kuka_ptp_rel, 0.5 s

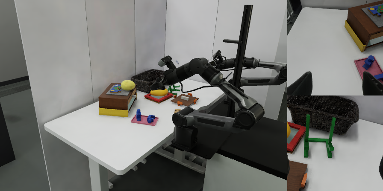R joints 6 15 -9 -6 18 -5, 192 -294 212, 94 5 -34, 13 -97 21, 100. L joints -3 11 -35 10 62 -8, 133 325 281, 84 8 -53, 11 -99 3, 54. Camera -441 1112 636, 59 -71 -38, -77 -64 1

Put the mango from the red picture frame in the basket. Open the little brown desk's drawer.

R: PTP_REL {A1 4.48, A2 22.01, A3 -15.63, A4 4.64, A5 4.16, A6 -4.69}
L: PTP_REL {A1 -8.87, A2 22.76, A3 -11.79, A4 6.50, A5 0.43, A6 -16.96}
L: GRIP(45.1)
